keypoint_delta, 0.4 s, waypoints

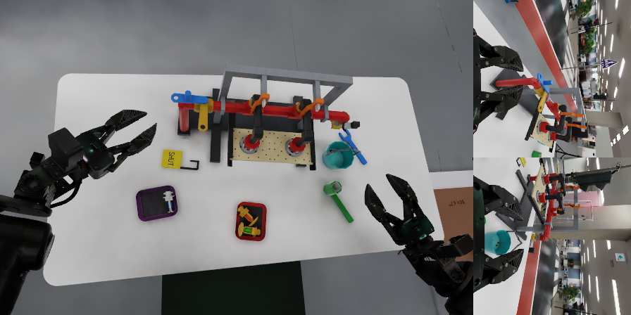R 475 667 134, -44 10 89, 90 -1 44, 60. L -99 634 245, 67 30 68, 70 8 -71, 30. Camera 850, 16 95 25, 99 -16 0

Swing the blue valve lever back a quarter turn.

R500500500496500498504500502 L535550370463462557436468536
